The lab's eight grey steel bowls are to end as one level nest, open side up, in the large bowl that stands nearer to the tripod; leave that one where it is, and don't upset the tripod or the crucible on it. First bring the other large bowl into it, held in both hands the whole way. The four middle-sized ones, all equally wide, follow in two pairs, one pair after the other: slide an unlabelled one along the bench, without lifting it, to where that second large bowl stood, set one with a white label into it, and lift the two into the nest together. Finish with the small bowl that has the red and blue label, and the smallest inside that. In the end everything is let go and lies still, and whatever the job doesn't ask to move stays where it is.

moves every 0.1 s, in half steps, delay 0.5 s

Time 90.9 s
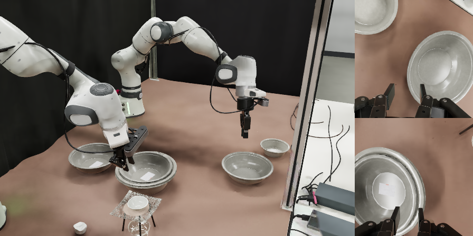C525 R454674518514596526452529417032e347547485 L576682587500595469496469405045e490583683

hold
hold
hold
hold
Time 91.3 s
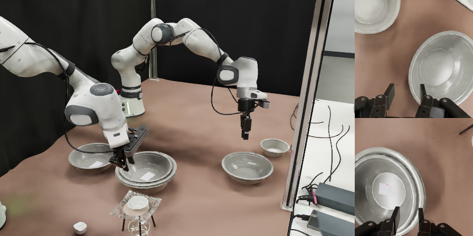C525 R454674518514596526452529417032e347547485 L576684587499595470497470405045e491585682

hold
hold
hold
hold
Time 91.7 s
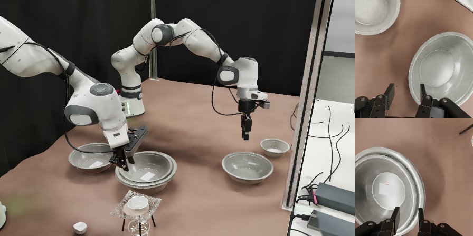C525 R454674518514596526452529417032e347547485 L576684586499596471497471404045e491586682

hold
L497516495
L496534487
L494558478
L495578471
L500580465
L509576463
L515556466494498497500
L519540473495498495500
